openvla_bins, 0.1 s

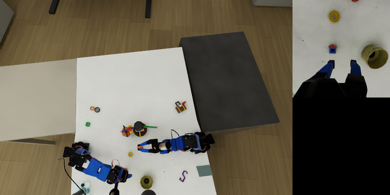R -27 254 760, -100 10 1, -9 -93 36, 9. L -99 364 739, 16 39 91, 96 14 -23, 35. Camera 894, -1 -33 -94

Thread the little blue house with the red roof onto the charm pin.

128 128 128 128 128 128 0 126 127 128 130 129 136 80
